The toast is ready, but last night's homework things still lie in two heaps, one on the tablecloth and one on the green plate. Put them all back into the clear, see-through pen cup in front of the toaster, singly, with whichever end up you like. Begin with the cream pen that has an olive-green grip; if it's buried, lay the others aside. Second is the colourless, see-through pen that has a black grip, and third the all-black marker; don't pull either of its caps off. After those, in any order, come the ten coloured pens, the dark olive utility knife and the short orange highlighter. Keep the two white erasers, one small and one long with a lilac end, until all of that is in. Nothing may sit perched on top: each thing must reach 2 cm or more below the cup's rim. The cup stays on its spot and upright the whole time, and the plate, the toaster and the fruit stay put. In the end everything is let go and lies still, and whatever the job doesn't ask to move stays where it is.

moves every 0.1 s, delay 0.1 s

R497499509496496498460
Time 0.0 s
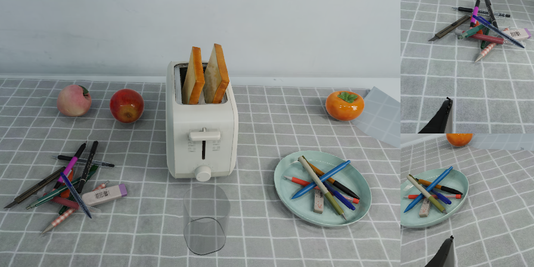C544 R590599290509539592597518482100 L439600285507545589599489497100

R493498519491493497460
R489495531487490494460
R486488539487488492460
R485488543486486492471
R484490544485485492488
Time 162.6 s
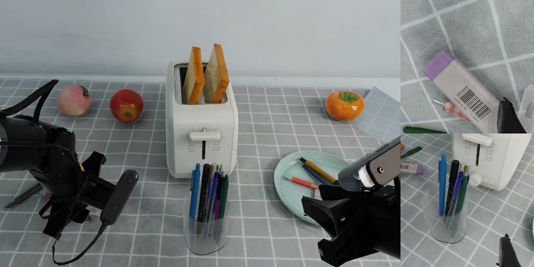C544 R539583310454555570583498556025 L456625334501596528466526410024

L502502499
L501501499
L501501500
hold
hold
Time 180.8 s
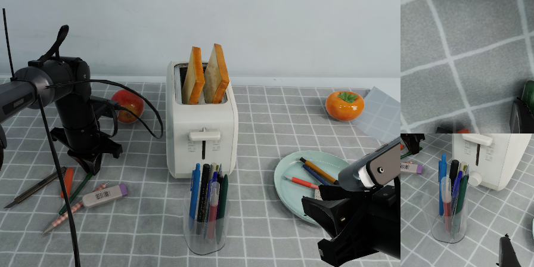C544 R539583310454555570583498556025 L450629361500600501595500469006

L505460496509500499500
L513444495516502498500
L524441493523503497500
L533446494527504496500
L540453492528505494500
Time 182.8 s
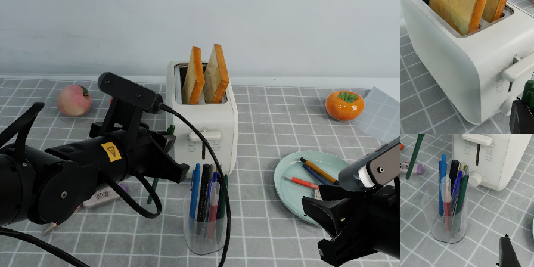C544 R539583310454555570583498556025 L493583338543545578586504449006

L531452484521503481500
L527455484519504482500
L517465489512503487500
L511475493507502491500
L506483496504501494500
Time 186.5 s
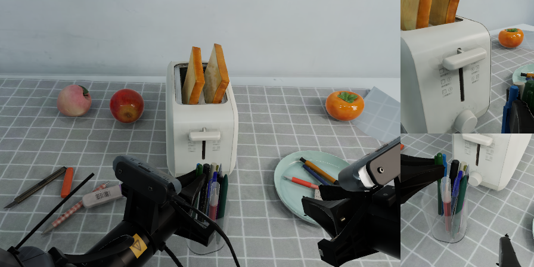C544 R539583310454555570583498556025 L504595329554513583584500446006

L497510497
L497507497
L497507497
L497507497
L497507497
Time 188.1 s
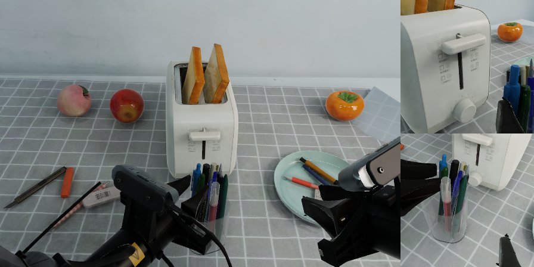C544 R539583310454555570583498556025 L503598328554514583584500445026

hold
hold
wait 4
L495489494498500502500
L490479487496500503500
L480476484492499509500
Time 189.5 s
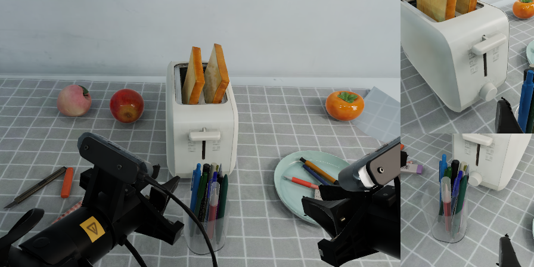C544 R539583310454555570583498556025 L490589324545535582586508449027

L464515517484499519500
L463515517483500519500
L463514516483499519500
L462515516482497518500
L463516515483495518500
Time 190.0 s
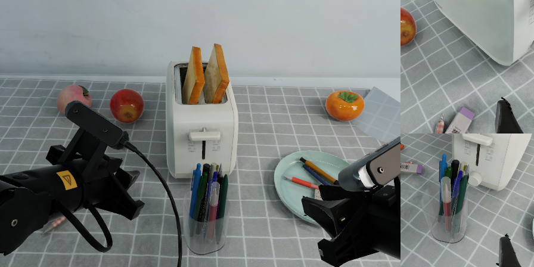C544 R539583310454555570583498556025 L475594331530562572584519449027

L465517514483494519500
L463517515482495519500
L459518517480495517500
L458518516478498514500
L459518515476499512500
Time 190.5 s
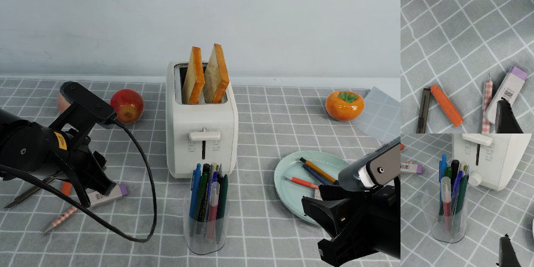C544 R539583310454555570583498556025 L459600338508582557582527450027

L474514508482500508500
L475513507482501506500
L471514509480501506500
L477512508483502504500
L477512506484501503500
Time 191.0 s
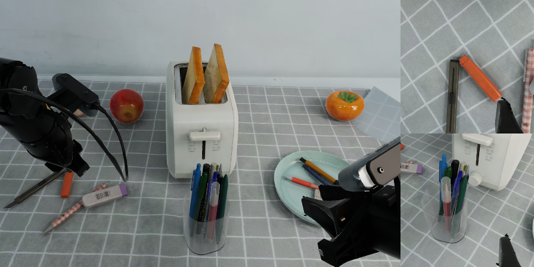C544 R539583310454555570583498556025 L446604344498594534580522444027

L479511505484501502500
L480510506485502502500
L483509504486502501500
L487508502488502500500
L490507501490501500500
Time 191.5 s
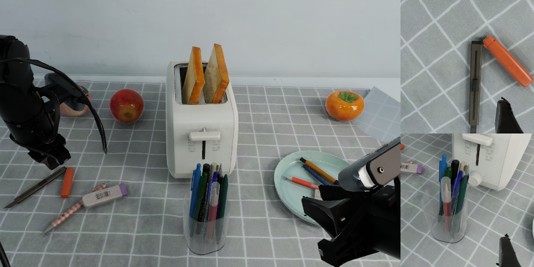C544 R539583310454555570583498556025 L437608347495598518579515441027

L492506500491501500500
L493505500492501500500
L493505500493501499500
L493505500492501499500
L493505500492501499500
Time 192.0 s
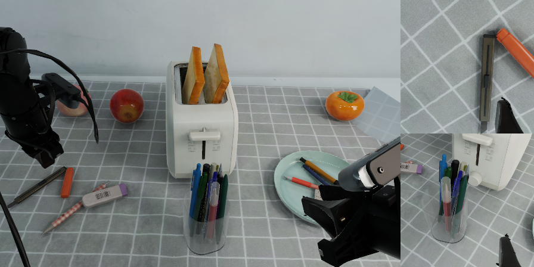C544 R539583310454555570583498556025 L433609349494599510579511439027

L496504499494501499500
L499503497496501499500
L501502497497501499500
L501502497497501499500
L501502497497501499500
L501502497
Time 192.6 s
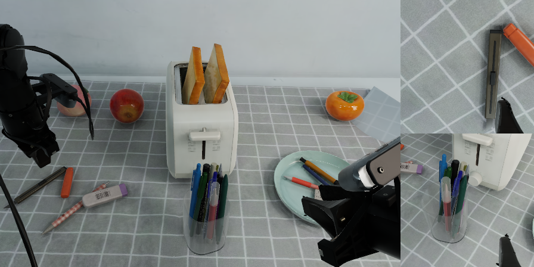C544 R539583310454555570583498556025 L432610350494600506579508439027

L501502498
hold
hold
hold
hold
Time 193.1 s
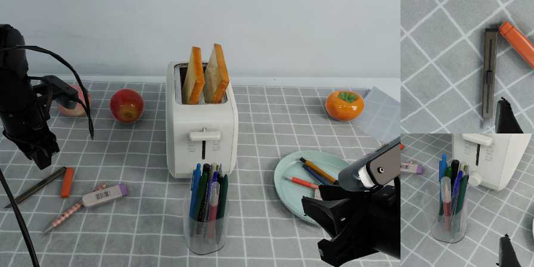C544 R539583310454555570583498556025 L432610349495600504578506438027

L498507506
L497514511
L495524516498500500500
L495528517
L496522513498500500500
L498520508498500500500
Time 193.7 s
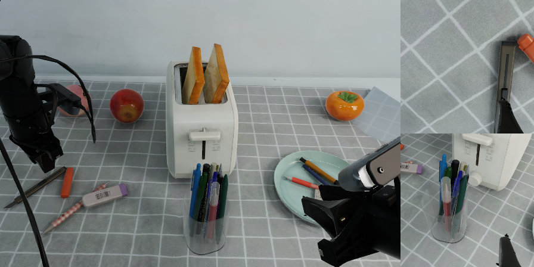C544 R539583310454555570583498556025 L430618353495600501578504438027

L499517505
L499516504498500500500
L499513503
L499511503
L500510502500500500500
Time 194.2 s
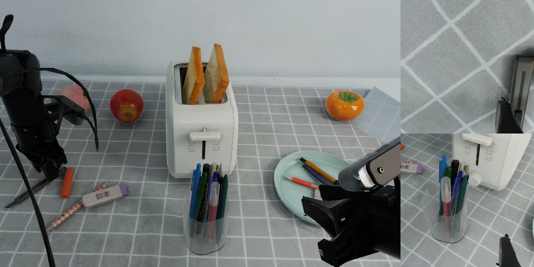C544 R539583310454555570583498556025 L430625354496600496578501438027

L500509502
L500510502499501500500
L500510503
L500509503
L499505503
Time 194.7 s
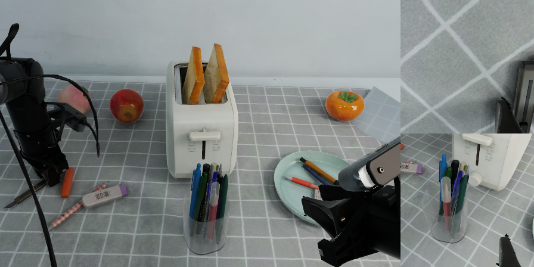C544 R539583310454555570583498556025 L430629354496600494578499438027

L500503503
L500503503
L500503503
L500503503
L500503503
L500503503
L500502502
L500502501
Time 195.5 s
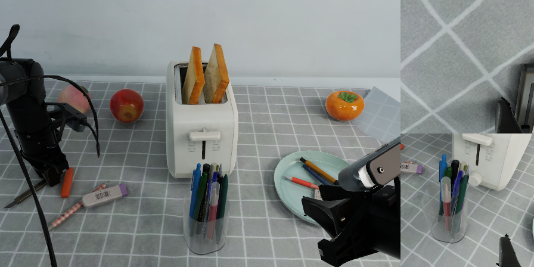C544 R539583310454555570583498556025 L430629354496600494578500437027

L500502500
L500502500
L500502500
L500502498
L500502498
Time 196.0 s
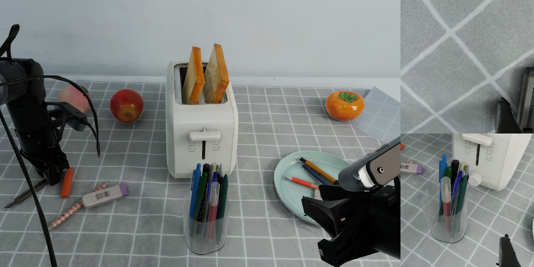C544 R539583310454555570583498556026 L430629355496600496578501437027

L500502498
L500502498499499500495
L500502498499499500495
L500502498499500500494
L499502498499500500494
L499501498499500500494
L499501498499500501494
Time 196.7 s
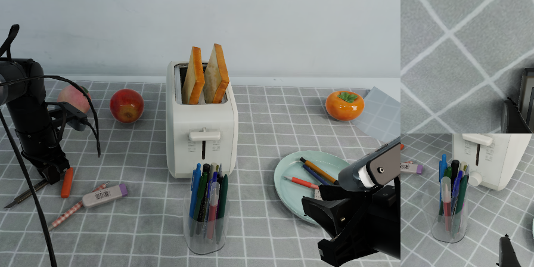C544 R539583310454555570583498556025 L430629355496600496578500437018

L499501499499500501494
L499501499499500501495
L499501499499500500495
L499501499499500500495
L499501499499500500495
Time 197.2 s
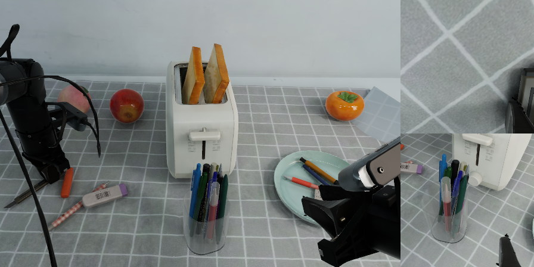C544 R539583310454555570583498556025 L430629355496600496578500437012

L499488499501500501507
L499476499503500501500
L506461496508499500500
L512445494514499500500
L526440490522499499500
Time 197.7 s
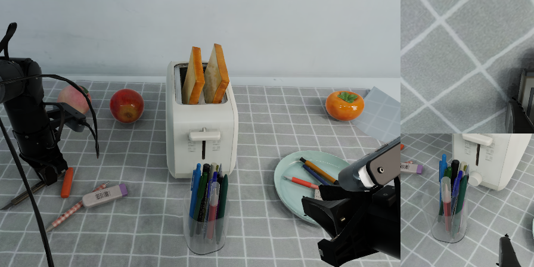C544 R539583310454555570583498556025 L430626352496600496578501438012

L537443487527499498500
L545450484528500495500
L547453483528500494500
L546453485528500492500
L547452485528500490500
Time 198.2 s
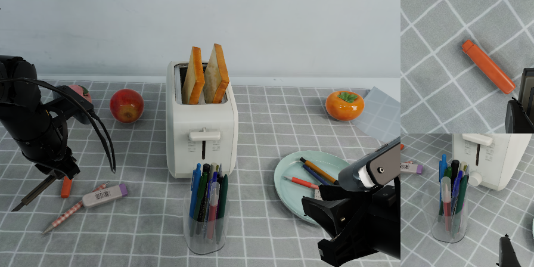C544 R539583310454555570583498556026 L444610343499597525579516441012

L544454487526501489500
L541457489525502488500
L532463493520502490500
L533463494519502488500
L536462492519502486500
